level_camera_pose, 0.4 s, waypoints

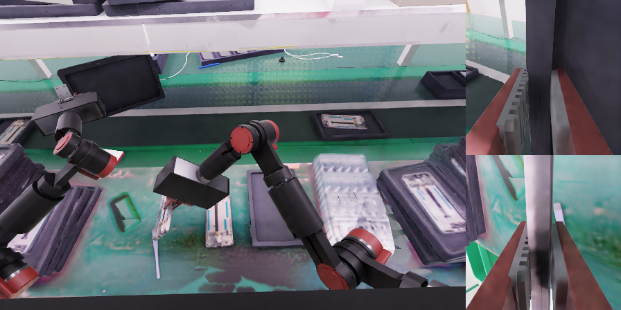R -175 503 265, -64 77 -2, 77 64 1, 8. L -466 361 535, -48 21 85, 87 0 50, 11. Base. Head 0 50. Camera 627, -3 76 65, 100 3 0
R456626316436577498577564501008 L383590384452521585587500550011 B500500500 E500500

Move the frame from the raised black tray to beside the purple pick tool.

R456630316436577498577564501001 L383590384452521585587500550004
